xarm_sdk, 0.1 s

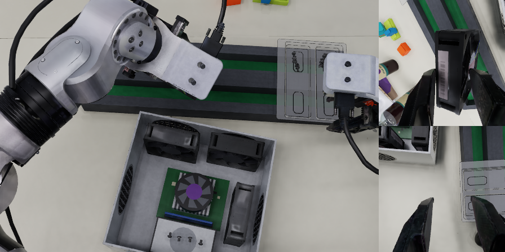R 327 -149 146, 4 46 -89, 100 -9 0, 38. L 383 63 179, 28 -33 -90, -78 47 -42, 33. Camera 89 35 721, 34 1 -94, 4 -100 0
right.set_servo_cartesian([327.3, -149.2, 146.2, 180.0, -27.4, 85.1])
right.set_gripper_position(393)
left.set_servo_cartesian([383.3, 62.9, 179.4, -155.0, -7.2, -124.6])
left.set_gripper_position(335)

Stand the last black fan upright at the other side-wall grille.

right.set_servo_cartesian([327.4, -149.0, 146.3, 180.0, -27.4, 85.1])
right.set_gripper_position(386)
left.set_servo_cartesian([358.4, 62.4, 185.7, -156.4, -7.1, -136.4])
left.set_gripper_position(0)
